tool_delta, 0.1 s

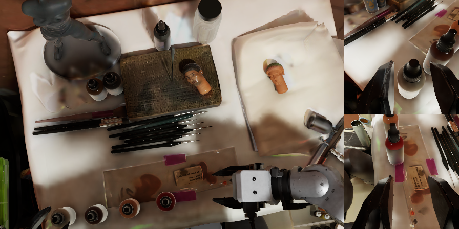R 81 778 0, -84 54 -3, -3 1 100, 37. L -203 788 -55, 53 46 71, 80 1 -60, 38. Camera 870, 0 99 16, 100 0 0

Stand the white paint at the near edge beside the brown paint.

R500500500500500500501 L498501497501499499501
